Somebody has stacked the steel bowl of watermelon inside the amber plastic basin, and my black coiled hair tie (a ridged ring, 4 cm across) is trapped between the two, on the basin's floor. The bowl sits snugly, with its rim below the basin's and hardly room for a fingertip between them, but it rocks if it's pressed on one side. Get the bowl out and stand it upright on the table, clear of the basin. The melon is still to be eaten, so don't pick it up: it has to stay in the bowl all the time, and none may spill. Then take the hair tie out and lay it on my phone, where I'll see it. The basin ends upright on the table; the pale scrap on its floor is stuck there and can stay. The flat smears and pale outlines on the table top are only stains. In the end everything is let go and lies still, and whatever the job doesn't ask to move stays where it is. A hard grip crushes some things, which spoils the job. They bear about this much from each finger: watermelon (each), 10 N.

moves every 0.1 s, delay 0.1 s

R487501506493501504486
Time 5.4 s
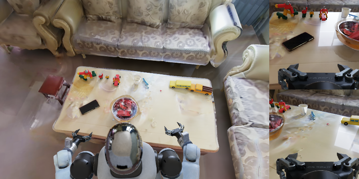C558 R569798356477559577596499528104e565761207 L407804345522560577597496475104e421760200

R475502512487503507486
R466495517487502508477e622433539
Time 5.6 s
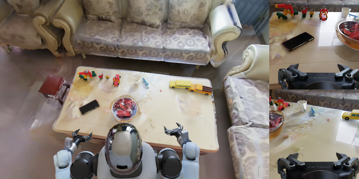C558 R567799358477563574596505526097e571760209 L407804345522560577597496475104e421760200

R464508509481501508484e626418562
R460511508479501509476e602437580
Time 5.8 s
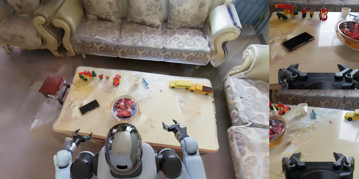C558 R562797362474565571596513523084e591750215 L407804345522560577597496475104e421760200

R460510509478502509483e577458589
R462508511479502509477e556470592
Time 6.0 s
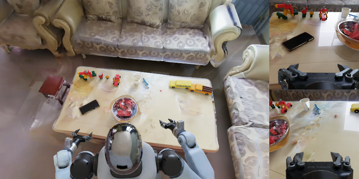C558 R555799364470572563595523520070e609740228 L407804345522560577597496475104e421760200

R465505515481502508484e543466592
R471503517484502507480e532451590
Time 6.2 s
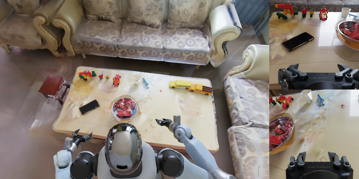C558 R546800365464577552593533514057e620733246 L407804345522560577597496475104e421760200

R474502517486502507487
R476503516485503507482
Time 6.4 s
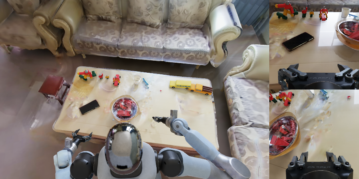C558 R538800368459580544591541508046e627721265 L407804345522560577597496475104e421760200

R477504517485503506488
R478506517486502505483
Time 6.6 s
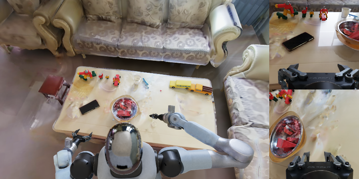C558 R532800371454582535587549501036e627703284 L407804345522560577597496475104e421760200

R476508516485502506488
R474509517487503506489
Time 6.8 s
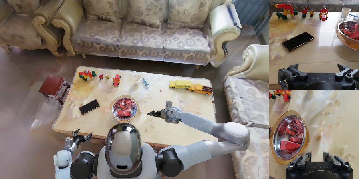C558 R526801373450582527585553495027e622689299 L407804345522560577597496475104e421760200

R474510518491502505494
R477510514492502504500e483505533
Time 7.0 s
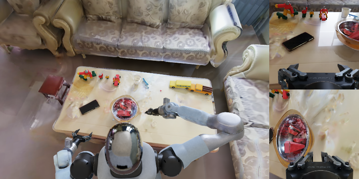C558 R520803377447582521582556488021e617686310 L407804345522560577597496475104e421760200

R482510512494502503500e489511524
R485509510496501503500
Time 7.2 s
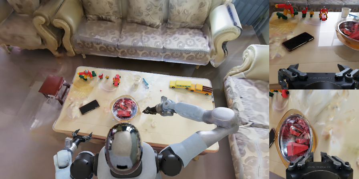C558 R516805379445581517580558484019e613686317 L407804345522560577597496475104e421760200

R487507508496501502500
R490505507497501501500
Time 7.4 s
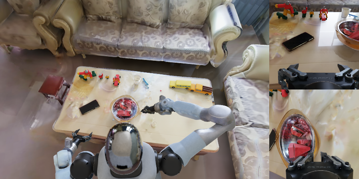C558 R512806381443581515579559482019e611688320 L407804345522560577597496475104e421760200

R492504506498500501500e500514506
R494504504e504517502
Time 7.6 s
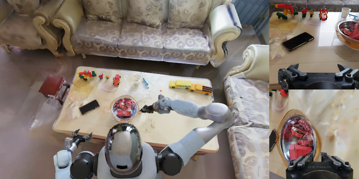C558 R510807382442581514578559481019e610689323 L407804345522560577597496475104e421760200

R495503504498501502500
R495502503
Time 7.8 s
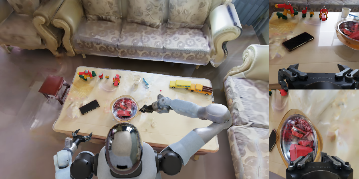C558 R509808382442580513578560480019e610692324 L407804345522560577597496475104e421760200

R496503504
R495503503499500501500e501512502
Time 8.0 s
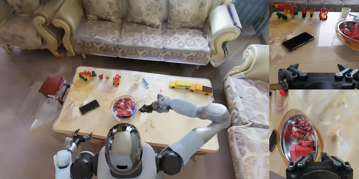C558 R508808383441580512577560479019e610693324 L407804345522560577597496475104e421760200

R496502503e503515500
R498501502
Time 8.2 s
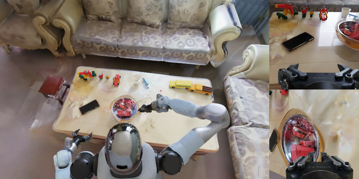C558 R507809383441580512577561479019e610695325 L407804345522560577597496475104e421760200

hold
hold
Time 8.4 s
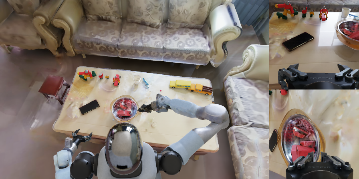C558 R506809384440579512577561479019e611696325 L407804345522560577597496475104e421760200

hold
R500502502
R499504504
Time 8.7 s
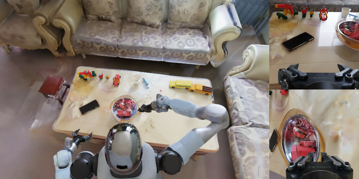C558 R507809384440579512577561479019e610696325 L407804345522560577597496475104e421760200

R498504505499501500500
R498504505e501512501
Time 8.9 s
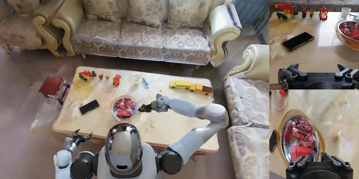C558 R506810384440579511576561478019e610697326 L407804345522560577597496475104e421760200

R498504505e503515500
R498504504
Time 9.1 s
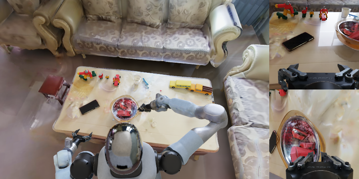C558 R506811385441580511576560478019e610699326 L407804345522560577597496475104e421760200

R498503504
R497504504
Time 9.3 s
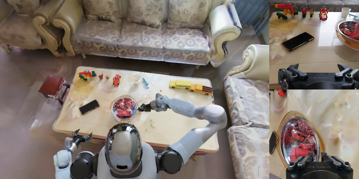C558 R506811386440579512576560477019e610700326 L407804345522560577597496475104e421760200

R497504503e500512501
R497505503e502515500
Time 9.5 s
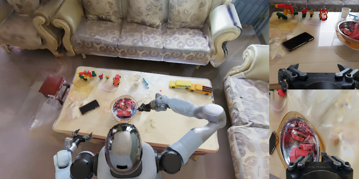C558 R505812387440580511576560477019e610701327 L407804345522560577597496475104e421760200

R497505503
R498504503
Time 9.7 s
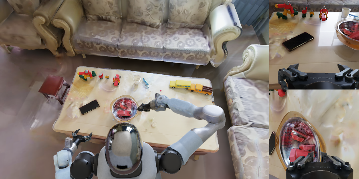C558 R505813387440579511576560477019e610704327 L407804345522560577597496475104e421760200

R497504502
R496504501e500511501
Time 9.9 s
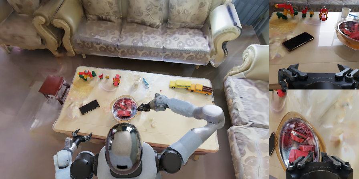C558 R504814388440579511576561477019e610705328 L407804345522560577597496475104e421760200

R496505501e501514500
R497505501
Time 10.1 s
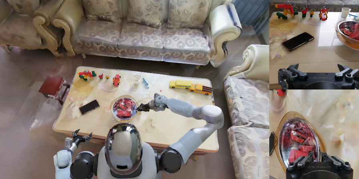C558 R503815388440580511576560478019e610707328 L407804345522560577597496475104e421760200

R497505501
R497506501
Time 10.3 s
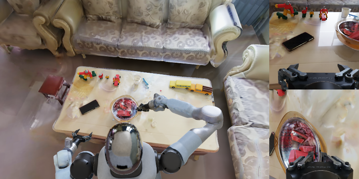C558 R502815388440579511576561477019e609708328 L407804345522560577597496475104e421760200

R498506501e500512500
R498506501e501514499
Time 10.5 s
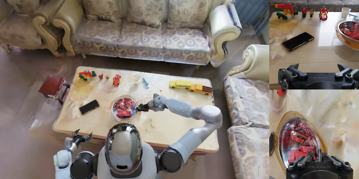C558 R501816389440579512576561478019e609709329 L407804345522560577597496475104e421760200

R498506500
R498507500
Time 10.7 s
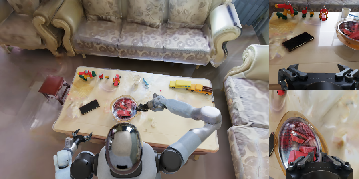C558 R501817389440579512576561478018e609712329 L407804345522560577597496475104e421760200

R498508501
R498508500
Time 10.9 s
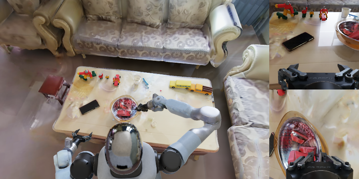C558 R500817389440579512576561478018e609712329 L407804345522560577597496475104e421760200

R500500500
R500500500500500500500
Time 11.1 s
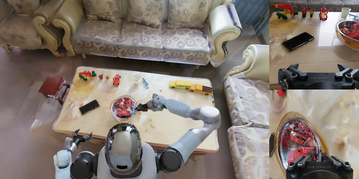C558 R500817390440579512576561478018e609712329 L407804345522560577597496475104e421760200

hold
hold
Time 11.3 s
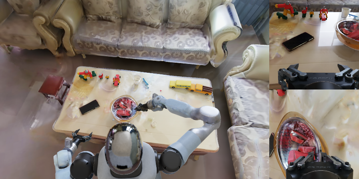C558 R500817390440579512576561478018e609712329 L407804345522560577597496475104e421760200

R501502499500500500482
R503503498500500500482
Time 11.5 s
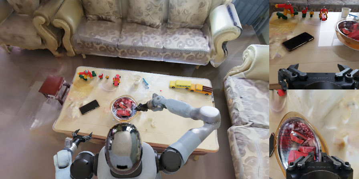C558 R500818390440579512576561478014e609712329 L407804345522560577597496475104e421760200

R502502499500500500490
hold
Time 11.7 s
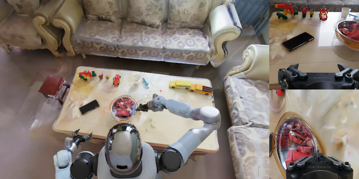C558 R501818390440579512576561478002e609712329 L407804345522560577597496475104e421760200

hold
hold
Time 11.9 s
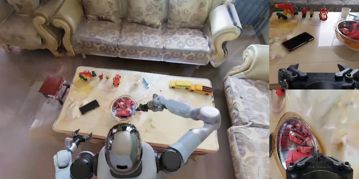C558 R501818390440579512576561478002e609712329 L407804345522560577597496475104e421760200

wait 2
R500487500
R500473500
R501453501
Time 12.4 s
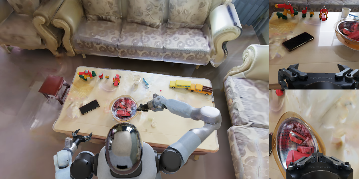C558 R502817389441580512577560477002e610711328 L407804345522560577597496475104e421760200

R503441502
R515454502e522518469
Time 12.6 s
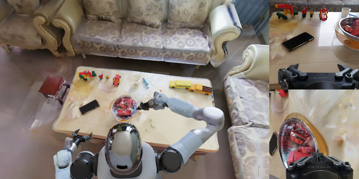C558 R503807389442580511577559477002e612710325 L407804345522560577597496475104e421760200

R523473500501500503498
R530484497
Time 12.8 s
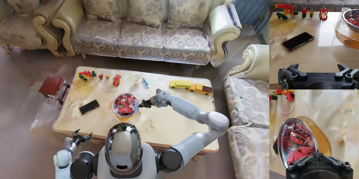C558 R507799389441580512577560478002e616713318 L407804345522560577597496475104e421760200

R517488500e510508482
R518493500
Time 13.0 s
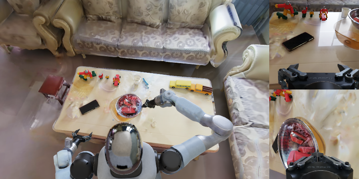C558 R513797388441580512577560478002e619714313 L407804345522560577597496475104e421760200

R526497498
R537498501
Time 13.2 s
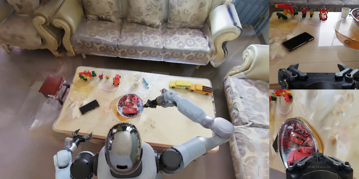C558 R517797387440580511577560478002e621715310 L407804345522560577597496475104e421760200

R522497502e506489487
R523498501e505488488
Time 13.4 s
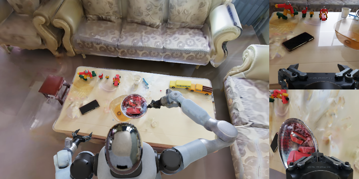C558 R523797387440580511577560478002e622714306 L407804345522560577597496475104e421760200

R529497500
R534499502501502500498
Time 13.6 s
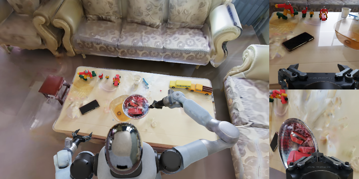C558 R529797386440579511577561479002e623711303 L407804345522560577597496475104e421760200

R521497503
R511495502e493455508
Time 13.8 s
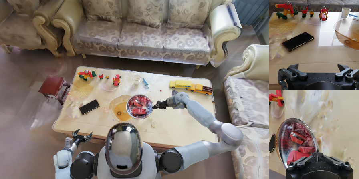C558 R535798385441580512576560477002e624707300 L407804345522560577597496475104e421760200

R519495503e484434514
R535496503e475423515
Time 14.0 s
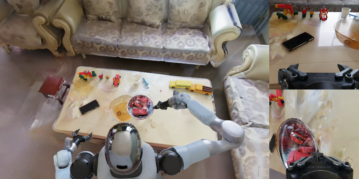C558 R536798385439579511576562478002e623698302 L407804345522560577597496475104e421760200

R547498503e471428513
R539498503e479454508
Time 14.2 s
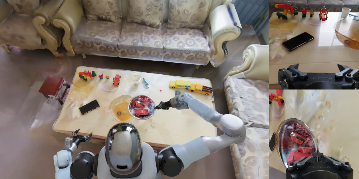C558 R541798384439578511575562479002e618685305 L407804345522560577597496475104e421760200

R535501503
R531502501
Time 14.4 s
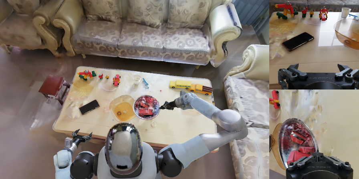C558 R549798384440579512576561478002e615676307 L407804345522560577597496475104e421760200

R537504502e480478515
R525502503e480480517
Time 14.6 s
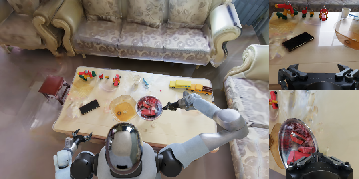C558 R556799383440579512576561478002e613674308 L407804345522560577597496475104e421760200

R523510503
R523518501
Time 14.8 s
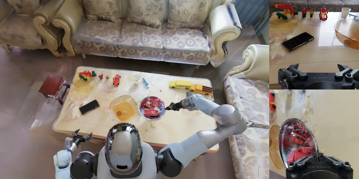C558 R561800383440579512576561478002e610671311 L407804345522560577597496475104e421760200

R523519501e495507515
R517520503e489505522
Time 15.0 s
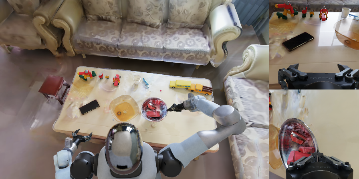C558 R566804382440579512576561478002e610673312 L407804345522560577597496475104e421760200

R514523503
R512525500
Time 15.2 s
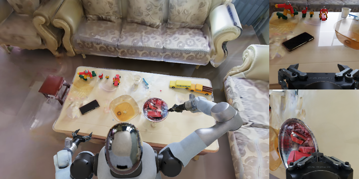C558 R569809383440579512576561478002e608674316 L407804345522560577597496475104e421760200

R505512503e490504517
R502508504e486501519
